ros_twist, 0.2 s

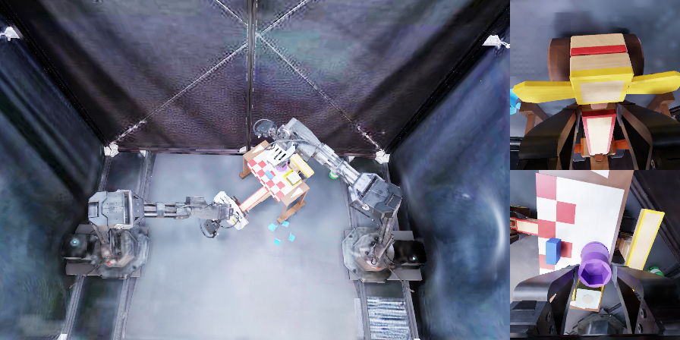R 277 -120 237, 0 0 -100, 75 -66 0, 35. L 157 18 59, 32 -38 -87, 77 64 0, 31. Camera -228 6 1245, 42 -3 -91, 1 -100 3

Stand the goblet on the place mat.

right_twist: {linear: {x: 0.001, y: 0.002, z: 0.001}, angular: {x: -0.02, y: 0.00, z: -0.05}}
right_gripper: {position: 0.023}
left_twist: {linear: {x: 0.000, y: 0.000, z: 0.000}, angular: {x: 0.00, y: 0.00, z: 0.00}}
left_gripper: {position: 0.018}
